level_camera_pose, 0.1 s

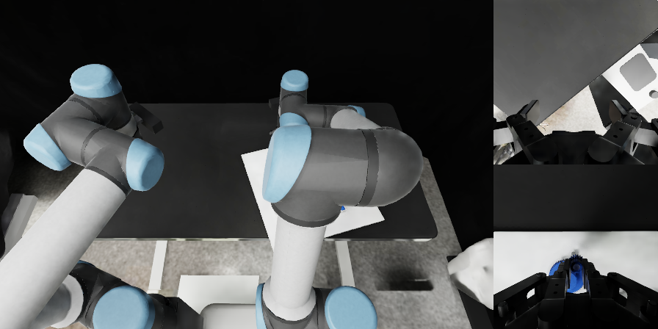R 129 869 653, 0 100 0, 96 0 28, 14. L -284 654 407, -2 100 -4, 75 -1 -66, 85. Camera 942, -1 84 54, 100 1 0
R532717413500600500596500528014 L429664352498600496575499434085

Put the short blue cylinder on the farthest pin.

R531717413500600500596500528000
